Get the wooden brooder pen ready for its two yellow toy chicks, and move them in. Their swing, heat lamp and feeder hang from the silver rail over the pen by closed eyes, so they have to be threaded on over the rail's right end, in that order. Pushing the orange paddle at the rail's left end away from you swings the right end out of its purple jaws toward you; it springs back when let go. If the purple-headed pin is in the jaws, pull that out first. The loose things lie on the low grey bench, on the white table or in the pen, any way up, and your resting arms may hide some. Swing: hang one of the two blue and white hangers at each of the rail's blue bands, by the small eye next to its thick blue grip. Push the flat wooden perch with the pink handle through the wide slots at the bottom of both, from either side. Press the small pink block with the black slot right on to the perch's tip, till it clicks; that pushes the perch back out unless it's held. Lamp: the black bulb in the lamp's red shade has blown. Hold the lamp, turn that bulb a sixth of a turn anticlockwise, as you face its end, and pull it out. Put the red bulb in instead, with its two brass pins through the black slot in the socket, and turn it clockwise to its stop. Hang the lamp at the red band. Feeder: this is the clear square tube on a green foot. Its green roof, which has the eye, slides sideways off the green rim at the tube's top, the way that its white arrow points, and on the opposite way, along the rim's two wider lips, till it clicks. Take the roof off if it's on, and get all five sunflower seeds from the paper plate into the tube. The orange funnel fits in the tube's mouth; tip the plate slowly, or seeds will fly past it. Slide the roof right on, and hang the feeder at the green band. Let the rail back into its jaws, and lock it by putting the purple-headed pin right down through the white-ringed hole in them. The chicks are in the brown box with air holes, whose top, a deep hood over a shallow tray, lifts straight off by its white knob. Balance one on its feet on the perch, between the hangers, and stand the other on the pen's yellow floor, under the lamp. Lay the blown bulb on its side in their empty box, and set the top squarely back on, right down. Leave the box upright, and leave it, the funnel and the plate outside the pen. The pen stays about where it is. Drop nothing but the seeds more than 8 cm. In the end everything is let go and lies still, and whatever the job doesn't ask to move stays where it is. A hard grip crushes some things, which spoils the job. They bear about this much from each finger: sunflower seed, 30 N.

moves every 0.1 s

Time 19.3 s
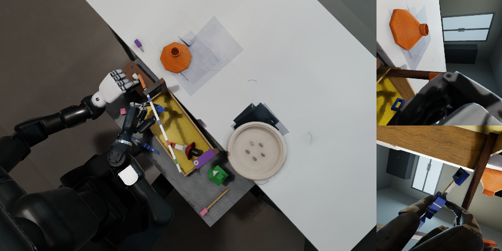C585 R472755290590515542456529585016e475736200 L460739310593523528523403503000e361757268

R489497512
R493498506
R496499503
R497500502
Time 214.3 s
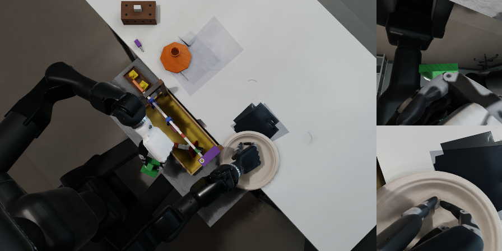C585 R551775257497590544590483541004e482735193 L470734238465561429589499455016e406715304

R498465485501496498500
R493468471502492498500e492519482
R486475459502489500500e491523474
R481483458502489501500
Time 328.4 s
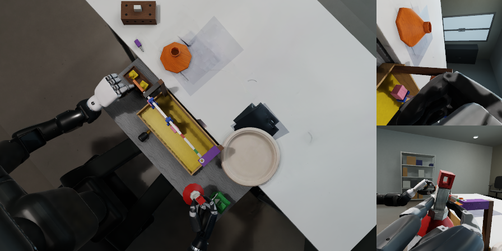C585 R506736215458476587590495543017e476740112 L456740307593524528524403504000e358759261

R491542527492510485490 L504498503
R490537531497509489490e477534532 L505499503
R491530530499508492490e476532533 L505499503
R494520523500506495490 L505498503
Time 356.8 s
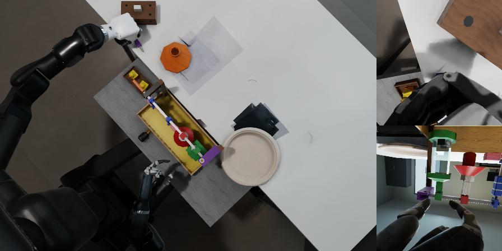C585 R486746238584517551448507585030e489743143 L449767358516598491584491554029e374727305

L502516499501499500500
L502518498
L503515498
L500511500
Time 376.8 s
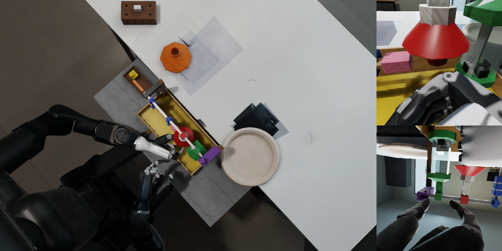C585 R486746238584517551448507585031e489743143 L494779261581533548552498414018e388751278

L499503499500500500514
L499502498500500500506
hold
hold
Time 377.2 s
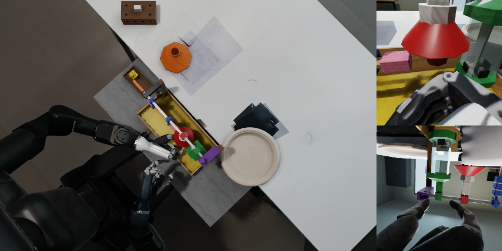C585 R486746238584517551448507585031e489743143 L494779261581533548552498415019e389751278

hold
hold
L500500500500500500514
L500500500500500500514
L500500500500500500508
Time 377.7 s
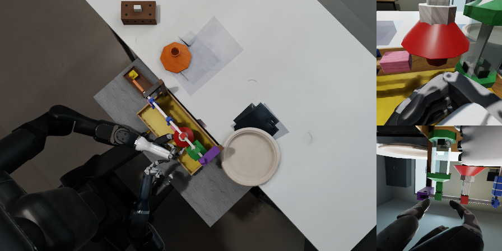C585 R486746238584517551448507585031e489743143 L494779261581533548552498415026e388751278

hold
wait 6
L493497497
L485495494501500501500
L479494490
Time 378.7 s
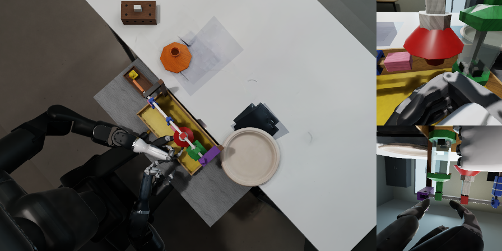C585 R486746238584517551448507585031e489743143 L492777259581533548552498415027e386751278

L476496492
L472495502499498500505
L469495513498497500505
L463497527498496501506e464490518
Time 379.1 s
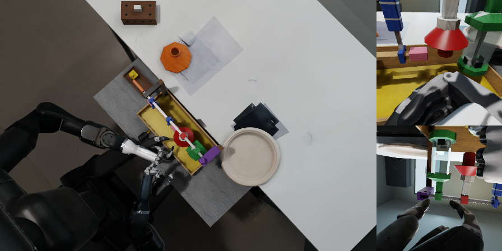C585 R486746238584517551448507585031e489743143 L482774260580533549553496415028e376750281

L459496535497495500505e460487520
L456496540497494500506
L455498540497494501505
L456498542498495501506
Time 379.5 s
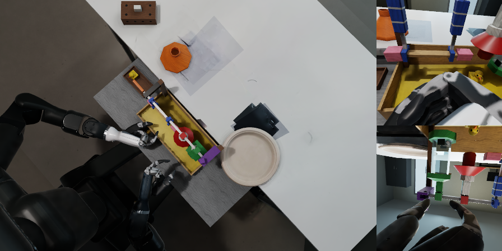C585 R486746238584517551448507585031e489743143 L466772275577535553559491420031e361745287

L458498543498495501506e456487503
L462502547499495503505e461488500
L465506550498494505500
L471507553500495506500
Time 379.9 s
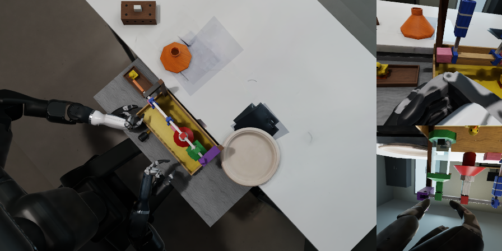C585 R486746238584517551448507585032e489743143 L453772292573540556564490424033e348740290

L475506556501496507500
L478507555501497507500e488489505
L480505555502497507500e491494502
L481506550500495506500
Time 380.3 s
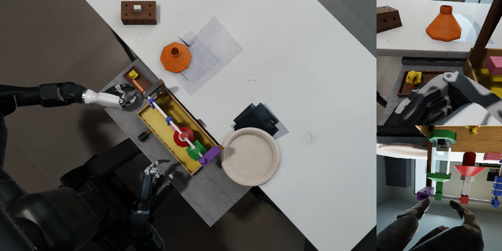C585 R486746238584517551448507585032e489743143 L445774312567545559568496427033e344735293

L482509539500496506500
L487506528501498505500
L492502520501499503500
L497500510e499504496
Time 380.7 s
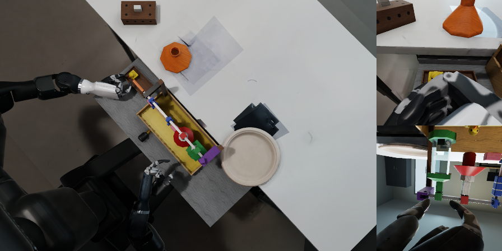C585 R486746238584517551448507585032e489743143 L441776322563549561570500428033e343733294

L499500505e499506494
hold
L498504498
L498503499
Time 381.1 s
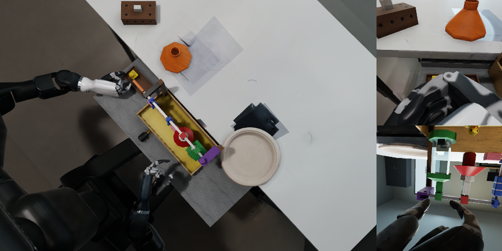C585 R486746238584517551448507585032e489743143 L441776323562548562570500429033e343734293

L499502499
hold
hold
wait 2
L505504503
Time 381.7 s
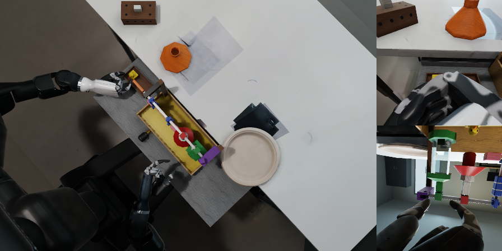C585 R486746238584517551448507585032e489743143 L440777323562549561570500429033e344734293

L511508506
L512508507
L511503507
L508502505e510510494
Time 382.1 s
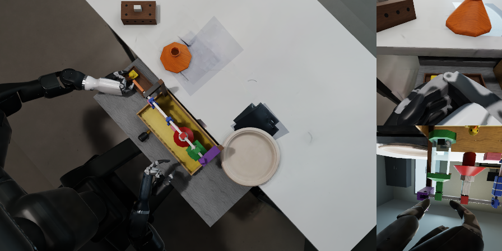C585 R486746238584517551448507585032e489743143 L443780325562550561570501429033e348736293

L506501504e508511492
L504500503498499499489
L500501501499499500489
L500500501500500500495
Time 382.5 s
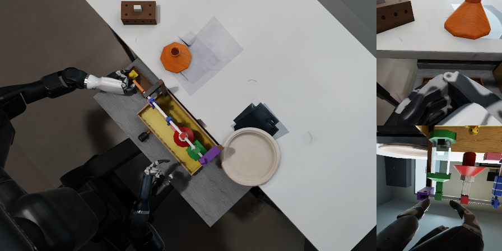C585 R486746238584517551448507585032e489743143 L445780326562549561570500429028e350739292

hold
hold
hold
L500499500500500499475
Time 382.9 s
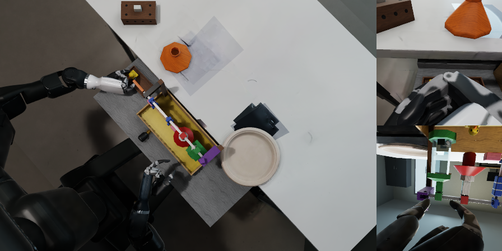C585 R486746238584517551448507585032e489743143 L445780326562549561570500429023e350739292

L500500500500500499475
L500500500500500500486
L500499500500500500486
L500499500500500500486
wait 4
L499490501
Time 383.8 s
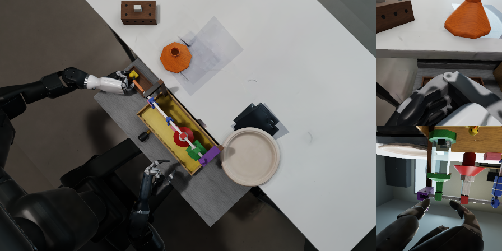C585 R486746238584517551448507585032e489743143 L445780326562549561570500428018e349738292

L498479502500499500490
L500471493
L503471481501499501490
L508476460
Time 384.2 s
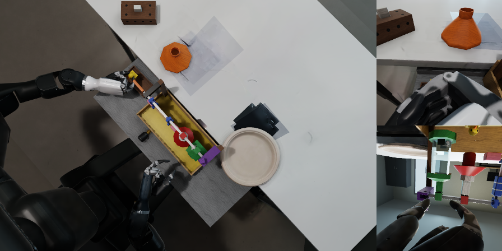C585 R486746238584517551448507585032e489743143 L446770321560549563572500430018e345736293

L510479447501502501490
L511481440
L512481441500502501490
L516481445
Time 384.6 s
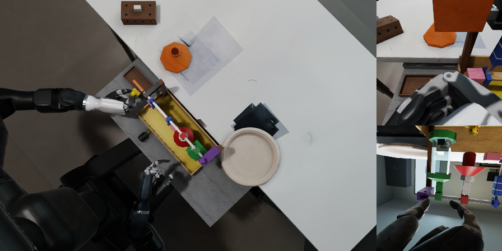C585 R486746238584517551448507585032e489743143 L450762301559550563571504430018e344737290

L518481447500501499490e517508501
L523482447499499498490e527511501
L527482445499500497490
L531483453498500496490
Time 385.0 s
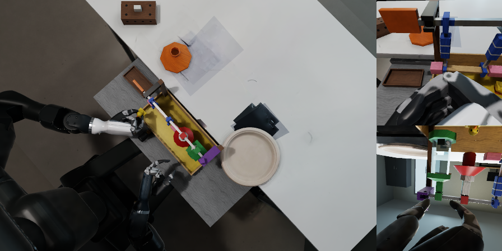C585 R486746238584517551448507585032e489743143 L458758282558551564573503432018e353742289

L531486462498500496490e543514496
L530490488499500497490e538498512
L530492506
L528494521
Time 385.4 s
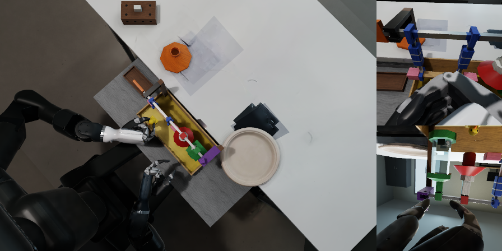C585 R486746238584517551448507585032e489743143 L469755278559550564573500432018e365744290

L525495521e523483520
L520495517e520481521
L516496514
L509497510
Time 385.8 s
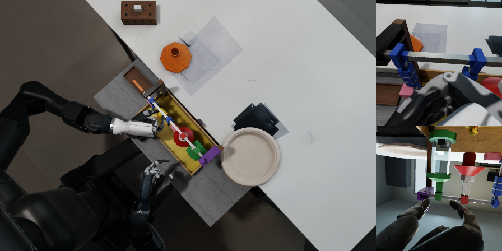C585 R486746238584517551448507585032e489743143 L476754284559549564573500432018e372739296

L503498503
hold
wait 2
L500504499
L499509499
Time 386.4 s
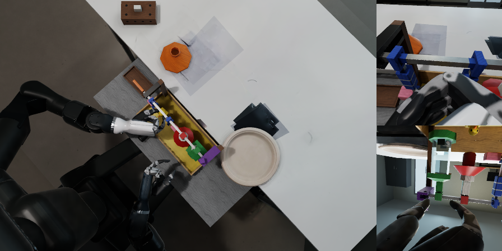C585 R486746238584517551448507585032e489743143 L477754284560549563573499432018e372739296

L498510500
L499507500e502493507
L499504499500500501514e504492508
L500502502
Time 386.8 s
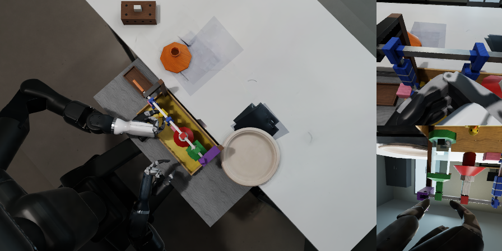C585 R486746238584517551448507585032e489743143 L477756283560549563573499431019e373737297

L500501502
L499502501501500501494
L499502502501499501493
L499501502
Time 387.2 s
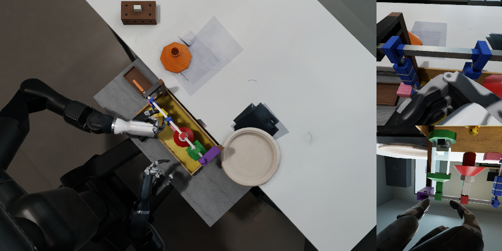C585 R486746238584517551448507585032e489743143 L476757284559549563573500432020e373737297

hold
hold
hold
L500500500500500500512
L500500500500500500512
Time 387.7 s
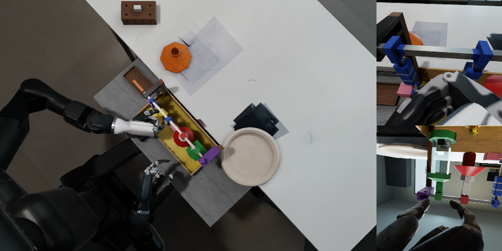C585 R486746238584517551448507585032e489743143 L476757284559549564573500432021e373737297

L500500500500500500506
hold
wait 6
L496498495500501500506
L493496492500501500506
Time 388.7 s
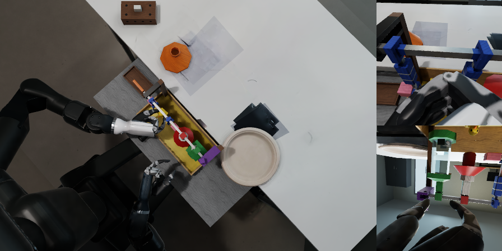C585 R486746238584517551448507585032e489743143 L476756283559549564573500432024e372737298

L488491488500500500510
L485489485500500500509e497492507
L482494480497501503510e497490508
L479500478494502506508
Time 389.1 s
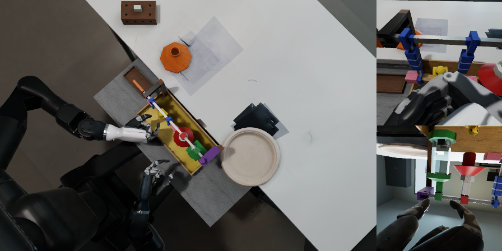C585 R486746238584517551448507585032e489743143 L469754277557553563573501432033e371735299

L479516479487502511508
L479535481481503517506
L478544484480503520506e501488510
L478544485481502521505e504485512
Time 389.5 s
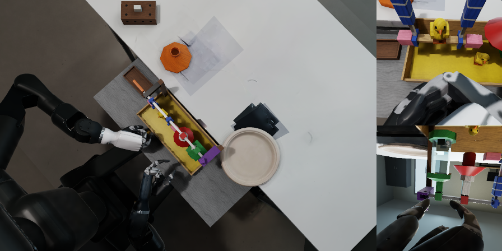C585 R486746238584517551448507585032e489743143 L460769268542581542570500429037e369733301

L483537488484502518506
L488530489486502514506
L491521492490502510507
L494514494494501506506e508491507
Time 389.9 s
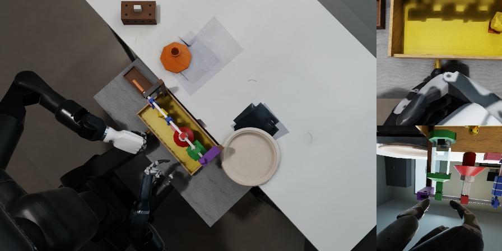C585 R486746238584517551448507585032e489743143 L455780264526593525568500427041e370731302

L499506497497501502500e508492506
hold
L502499502
L501498501
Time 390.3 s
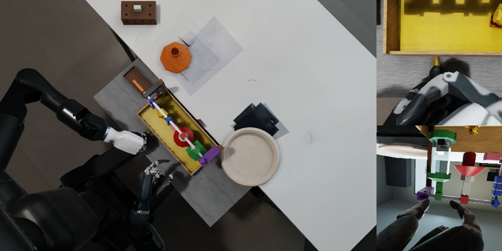C585 R486746238584517551448507585032e489743143 L454781263525594524567501426041e372730304

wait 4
L502507501
L504515502500500501500
L503517503
L503515501
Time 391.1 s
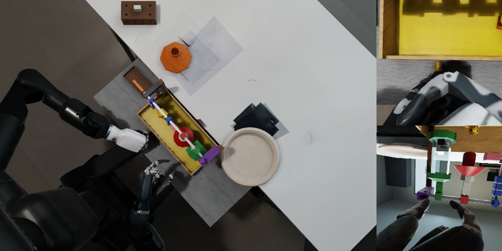C585 R486746238584517551448507585032e489743143 L456785265524594524568501427041e373730303

L502511500e508497502
L501508500e508496503
L501503500501501501490
L502500500501500500490
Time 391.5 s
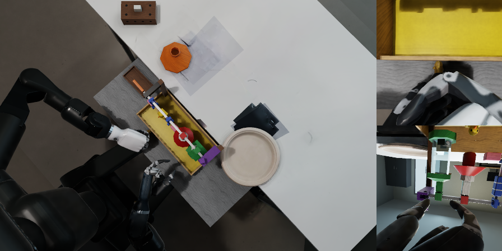C585 R486746238584517551448507585032e489743143 L456788266524594524568502426040e374729304

hold
hold
hold
hold
L500501499500500500466
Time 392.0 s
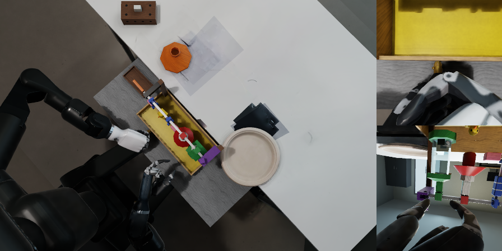C585 R486746238584517551448507585032e489743143 L456788265524594524568502426032e375729304

L500500500500500500466
L500500500500500500478
L500500500500500500478
L500500500500500500478
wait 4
L498491500
L497481500
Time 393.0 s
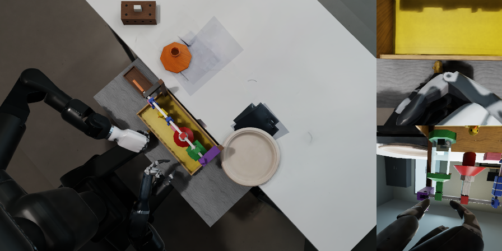C585 R486746238584517551448507585032e489743143 L455787265523594524568502427027e374729304

L495475502500498500490
L494473509501496499490
L487478518500491499490
L482482527500486499490
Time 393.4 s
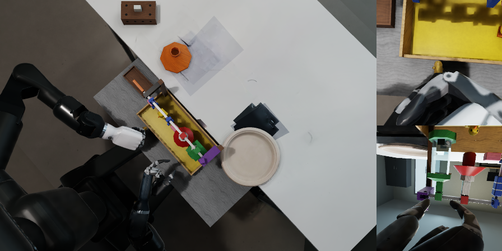C585 R486746238584517551448507585032e489743143 L453777269522594526574501433027e370725307

L475483538500481499490
L468484542500478499490
L471486550499474499490
L476488553498472500490
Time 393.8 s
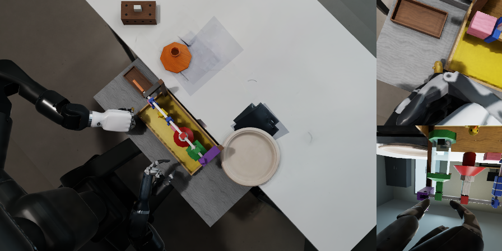C585 R486746238584517551448507585032e489743143 L443771286514594531592499461027e359721308

L496499554496472501490
L514508552493473501490
L524513545493477501490e518524489
L527510537495481500490e521527487
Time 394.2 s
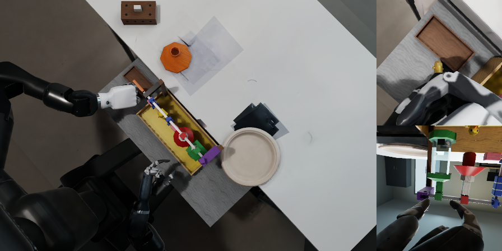C585 R486746238584517551448507585032e489743143 L447773306502597526600499495027e361723306

L524512530493482500490
L521516529493483501490
L516515521496489501490
L512513513498494499490e511518487
